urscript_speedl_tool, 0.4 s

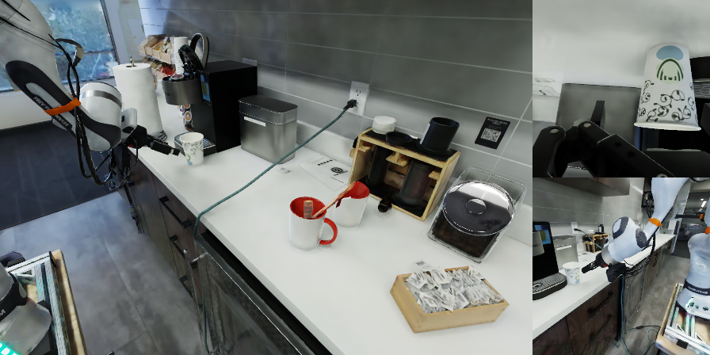R -326 422 848, 62 59 52, -67 6 74, 88. Camera 527, 0 54 84, 100 -1 0

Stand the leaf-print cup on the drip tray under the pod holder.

speedl(in_tool([0.019, 0.027, -0.003, -0.08, 0.01, 0.01]), a=5)
rq_move(0)
